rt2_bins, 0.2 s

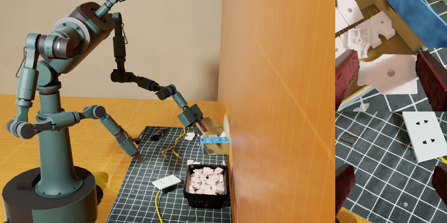R 298 -285 149, 52 24 -82, 42 -91 0, 60. L 564 118 111, 61 -26 -75, -44 -89 -5, 44. Camera 579 -1773 910, -10 93 -34, 99 11 0

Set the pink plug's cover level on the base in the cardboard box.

0 128 128 128 128 128 128 79 152 144 129 121 129 144 159
